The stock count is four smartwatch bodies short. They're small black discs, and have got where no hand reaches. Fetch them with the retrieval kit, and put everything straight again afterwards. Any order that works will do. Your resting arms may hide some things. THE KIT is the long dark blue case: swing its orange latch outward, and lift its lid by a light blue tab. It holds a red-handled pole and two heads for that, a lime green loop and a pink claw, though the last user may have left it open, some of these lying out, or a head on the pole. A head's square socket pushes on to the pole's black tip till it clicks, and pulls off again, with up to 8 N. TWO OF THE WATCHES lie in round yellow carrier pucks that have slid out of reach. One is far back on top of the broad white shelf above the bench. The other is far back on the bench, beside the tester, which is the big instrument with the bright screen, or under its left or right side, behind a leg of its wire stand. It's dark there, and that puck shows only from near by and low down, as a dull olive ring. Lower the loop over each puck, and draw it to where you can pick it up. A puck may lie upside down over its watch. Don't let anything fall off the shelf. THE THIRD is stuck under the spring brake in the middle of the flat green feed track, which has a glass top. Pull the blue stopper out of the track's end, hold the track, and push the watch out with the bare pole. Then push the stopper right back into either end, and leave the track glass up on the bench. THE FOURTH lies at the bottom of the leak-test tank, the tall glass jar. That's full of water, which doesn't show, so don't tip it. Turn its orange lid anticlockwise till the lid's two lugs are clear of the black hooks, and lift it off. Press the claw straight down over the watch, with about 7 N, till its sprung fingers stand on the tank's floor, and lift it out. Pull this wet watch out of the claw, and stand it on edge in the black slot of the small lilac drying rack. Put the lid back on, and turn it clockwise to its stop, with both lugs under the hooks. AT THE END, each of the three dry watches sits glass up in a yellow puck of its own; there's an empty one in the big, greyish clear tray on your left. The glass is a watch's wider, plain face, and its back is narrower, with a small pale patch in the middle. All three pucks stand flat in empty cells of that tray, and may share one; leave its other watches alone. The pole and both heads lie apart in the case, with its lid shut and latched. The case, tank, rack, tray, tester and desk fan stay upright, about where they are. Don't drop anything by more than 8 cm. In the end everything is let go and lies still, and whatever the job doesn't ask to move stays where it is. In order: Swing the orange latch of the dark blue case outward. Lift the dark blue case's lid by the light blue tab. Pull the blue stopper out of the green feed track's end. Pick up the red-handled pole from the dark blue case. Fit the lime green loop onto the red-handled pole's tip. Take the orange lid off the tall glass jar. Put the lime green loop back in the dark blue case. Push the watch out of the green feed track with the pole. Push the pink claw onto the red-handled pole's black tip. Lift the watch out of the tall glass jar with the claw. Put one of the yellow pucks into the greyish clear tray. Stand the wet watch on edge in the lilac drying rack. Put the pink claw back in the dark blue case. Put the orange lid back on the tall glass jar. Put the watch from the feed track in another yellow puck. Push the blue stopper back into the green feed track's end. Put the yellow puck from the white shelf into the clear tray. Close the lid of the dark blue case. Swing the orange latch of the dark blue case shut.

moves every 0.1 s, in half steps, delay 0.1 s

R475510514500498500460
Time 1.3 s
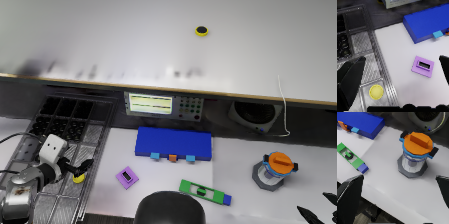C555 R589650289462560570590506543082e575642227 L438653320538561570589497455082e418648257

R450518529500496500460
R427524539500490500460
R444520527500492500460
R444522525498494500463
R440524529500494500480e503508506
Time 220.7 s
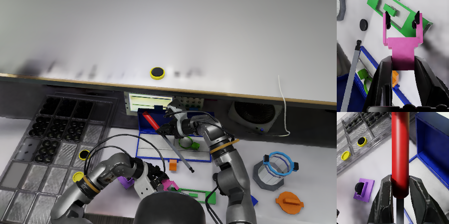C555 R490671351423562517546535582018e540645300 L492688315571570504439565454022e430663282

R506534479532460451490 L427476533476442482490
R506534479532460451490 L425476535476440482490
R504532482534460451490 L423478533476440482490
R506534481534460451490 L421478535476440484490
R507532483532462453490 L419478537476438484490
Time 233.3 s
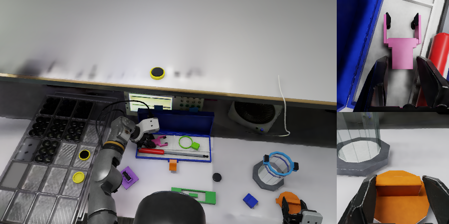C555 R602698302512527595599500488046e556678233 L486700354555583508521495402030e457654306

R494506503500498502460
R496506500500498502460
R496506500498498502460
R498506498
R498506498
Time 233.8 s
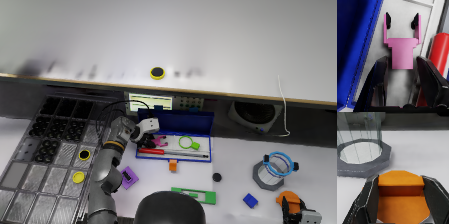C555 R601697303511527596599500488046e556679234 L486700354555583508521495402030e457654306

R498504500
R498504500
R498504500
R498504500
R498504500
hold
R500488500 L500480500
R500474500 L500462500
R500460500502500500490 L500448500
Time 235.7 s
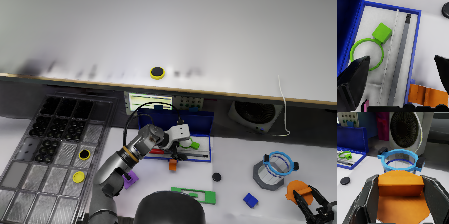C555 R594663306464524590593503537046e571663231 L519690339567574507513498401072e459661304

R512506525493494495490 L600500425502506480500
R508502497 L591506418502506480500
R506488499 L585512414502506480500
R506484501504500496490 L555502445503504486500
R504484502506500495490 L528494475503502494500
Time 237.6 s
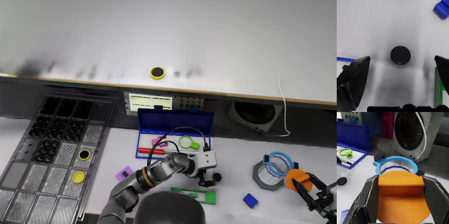C555 R595663310462527589592500539046e576660239 L538693321576565505508498400072e467672298

R475506558
R473510559
R475510556
R480510550494498499490
R483510540494498499490
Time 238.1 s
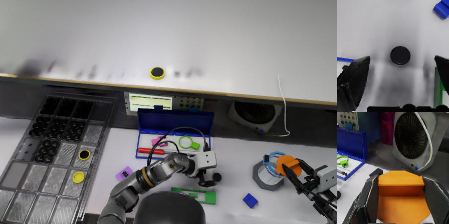C555 R589663323461526588592501540046e577661245 L538693321576565505508498400071e467672298

R491514529
R494520521
R497516514
R499516508
R500516504
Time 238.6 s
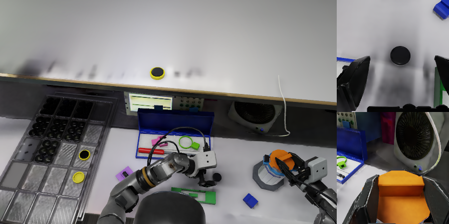C555 R588666327461528588592502540046e577662249 L538693321576565505508498400072e467672298

R500516504
R500514504
R500514504
R500514502
R498516502
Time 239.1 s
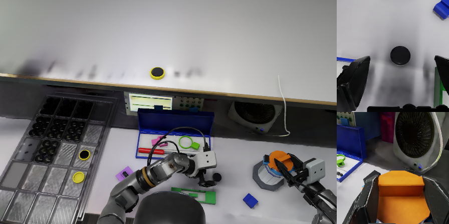C555 R588668327461527588592501540046e576663249 L538693321576565505508498400072e467672298

R498514502
R498514502
R500514502
R500514500
R500514500
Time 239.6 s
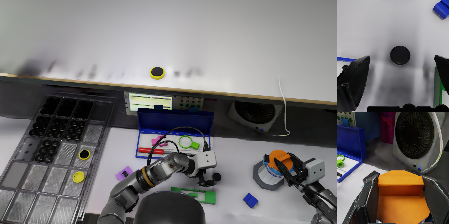C555 R588668327461526588591500540046e576663249 L538693321576565505508498400072e467672298

R500512500
R500512500
R500512498
R500504500498500500490
R500498502
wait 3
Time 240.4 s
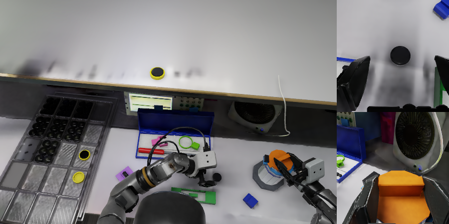C555 R588668327461526588591500540046e576663249 L538693321576565505508498400072e467672298

hold
hold
R500502500
R500506500
R500508500
R500512500
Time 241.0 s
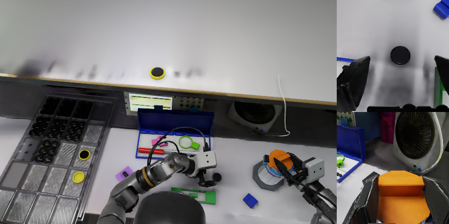C555 R588668327461527588591500541046e576663250 L538693321576565505508498400072e467672298

R500512498
R500512500
R500512500
R500512500
R500512498
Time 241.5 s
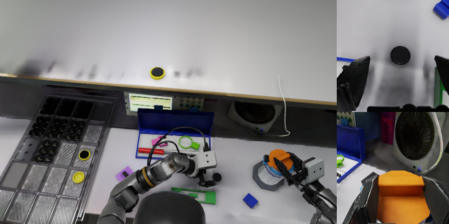C555 R588668328461526588591499541046e576663250 L538693321576565505508498400072e467672298

R500514498
R500514498
R500514498
R500514498
R500514498
R500514498
R500514498
R500514496
R500516496
R500514496
R500514496
R498516496
R498516496
R498516496
R498514498
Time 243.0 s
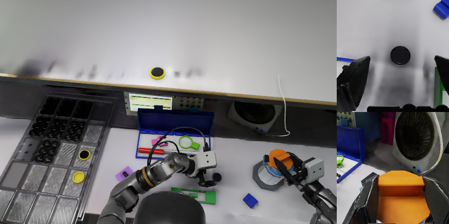C555 R588668328461525589591499541046e576663250 L538693321576565505508498400072e467672298

R498516498
R500516498
R500516498
R502516498
R502514496
R501514494
R501514494
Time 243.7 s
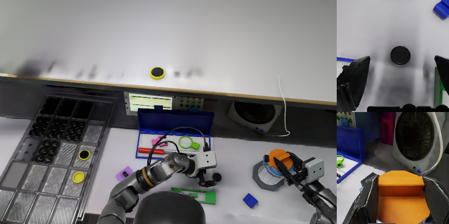C555 R588668328461525588591499541046e576663250 L538693321576565505508498400072e467672298

R501514494
R501514492
R499516492
R499516492
R499516492
R499516492
R499516494
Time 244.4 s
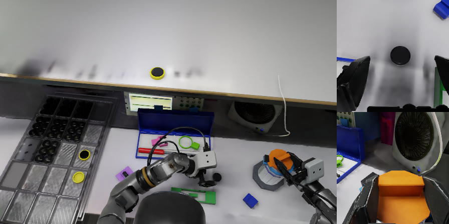C555 R588668328461525589591498540046e576663250 L538693321576565505508498400072e467672298

R497516494
R497516494
R498516496
R498516496
R498516498
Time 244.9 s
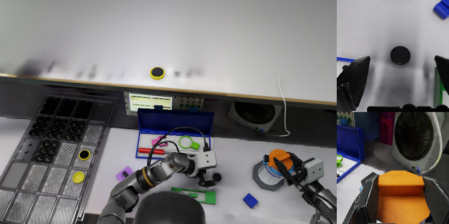C555 R588668328462525589592498540046e576663249 L538693321576565505508498400072e467672298

R498516498
R498516500
R500518500
R500518500
R502518498
R502516498
R502516498
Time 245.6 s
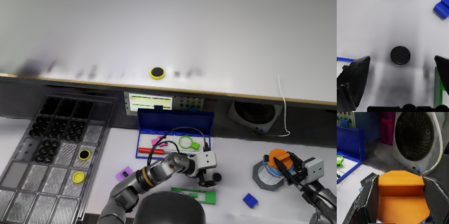C555 R588668328461525589591499541046e576663250 L538693321576565505508498400072e467672298

R502516498
R502516496
R504516496
R504516496
R504516496
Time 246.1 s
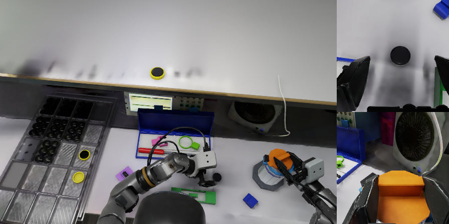C555 R588668328460524588591499541046e576663250 L538693321576565505508498400072e467672298

R503516494
R503516494
R505516491
R505516491
R505516490
R505518490
R503516490
R501516492
R501516492
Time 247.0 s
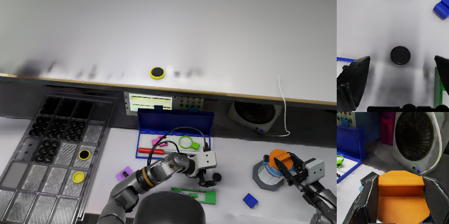C555 R588668328461525589591498541046e576663250 L538693321576565505508498400072e467672298

R501516492
R499516492
R499516492
R497516492
R497516494
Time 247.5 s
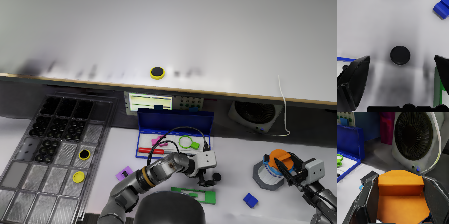C555 R588668327462525589591497540046e576663249 L538693321576565505508498400072e467672298

R495516494
R495518494
R496518496
R496518496
R494518497
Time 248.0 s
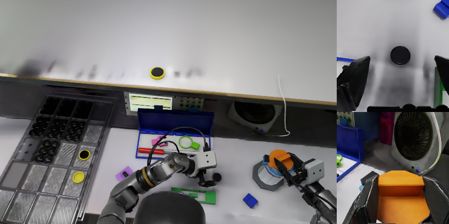C555 R588668327462525589592497540046e576663249 L538693321576565505508498400072e467672298

R494518499
R494518499
R494518499
R494516501
R494516501
R496516500
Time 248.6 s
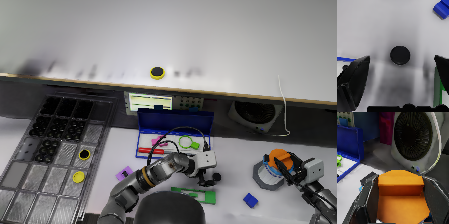C555 R588668328462525589592497540046e576663249 L538693321576565505508498400072e467672298

R498516498
R500516500
R500516498
R500516498
R502516498
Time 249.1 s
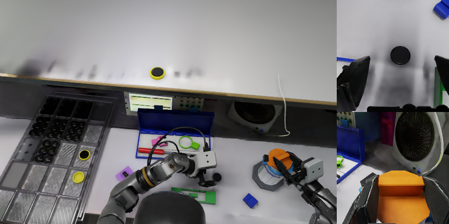C555 R587668328461525589591498541046e576663250 L538693321576565505508498400072e467672298

R502516498
R504516498
R502516498
R504516498
R504516496
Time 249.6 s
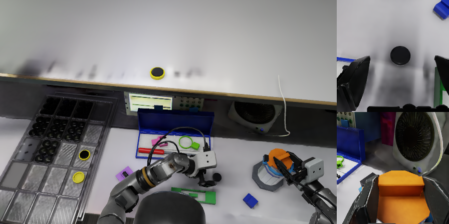C555 R588668328460524589591499541046e576663250 L538693321576565505508498400072e467672298

R504516496
R505516493
R505516493
R505516493
R505518491
R507518491
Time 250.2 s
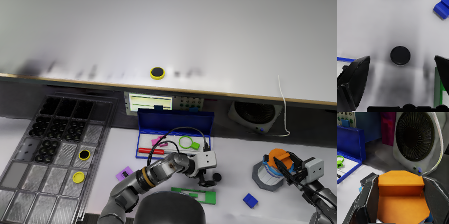C555 R588668328460524588591499541046e576663250 L538693321576565505508498400072e467672298

R507518491
R507518489
R505518490
R505516490
R503516492
R503516492
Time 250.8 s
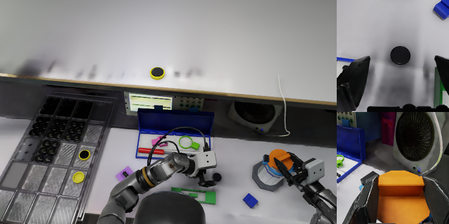C555 R588668328460524588591498542046e576663250 L538693321576565505508498400072e467672298

R501516492
R501516492
R499516492
R497518492
R497518492
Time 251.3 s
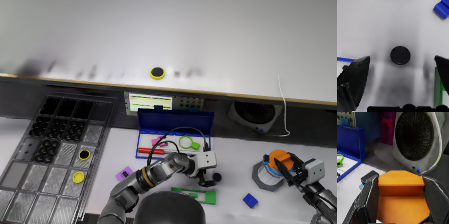C555 R588668327461525589591497541046e576663249 L538693321576565505508498400072e467672298

R497518494
R497516494
R495516494
R496516496
R496516496
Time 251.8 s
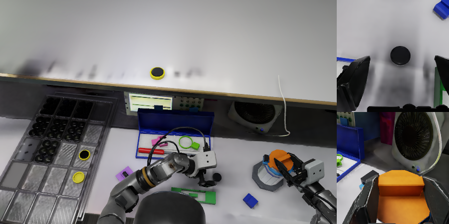C555 R588668327462525589592497540046e576663249 L538693321576565505508498400072e467672298

R496516498
R494516499
R494516501
R492516501
R494516501
R496516500
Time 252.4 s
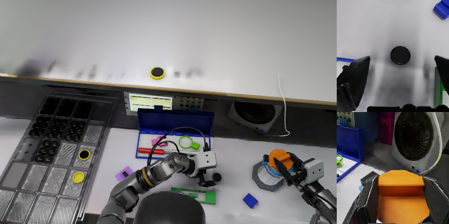C555 R588668328462525589592497540046e576663249 L538693321576565505508498400072e467672298

R496516500
R498518498
R498518498
R500516498
R500516498
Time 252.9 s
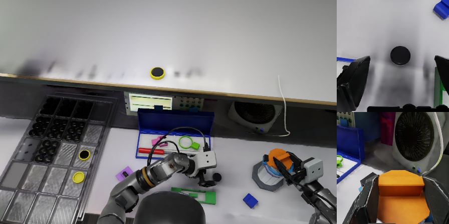C555 R588668328461525589591498540046e576663250 L538693321576565505508498400072e467672298

R502516498
R502516498
R502516498
R502516498
R504516498
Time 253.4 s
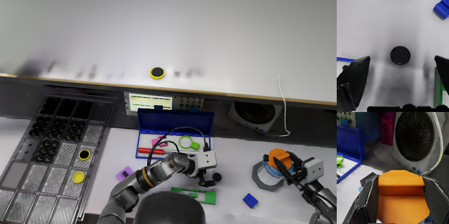C555 R588668328461525589591498541046e576663250 L538693321576565505508498400072e467672298

R504516496
R504516496
R504516496
R505516493
R505516493
R505518493
R507518491
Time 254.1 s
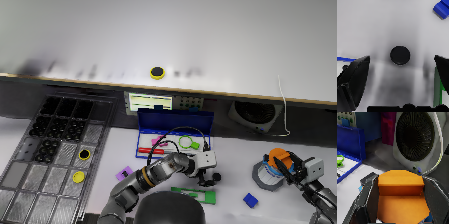C555 R588668328460524588591498542046e576663250 L538693321576565505508498400072e467672298

R507518491
R507518489
R507518489
R505518490
R500518502
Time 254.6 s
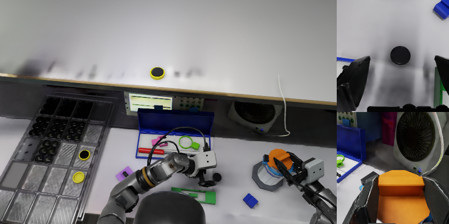C555 R588668328460524588591498542046e576663250 L538693321576565505508498400072e467672298

R498518504
R498520502496502502490
R500520498
R500520496
R501520494494502503490
